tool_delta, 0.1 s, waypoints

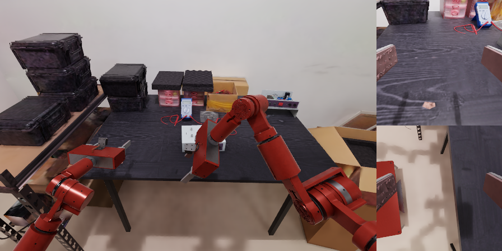R -5 482 420, -45 88 17, 12 -13 98, 94. L -296 493 561, 13 34 93, 99 0 -13, 94. Base. Head 0 35. Camera 623, 0 59 81, 100 0 0

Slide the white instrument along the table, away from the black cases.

R500500500500500501500 L500500500500500500500 B520501503 E500498
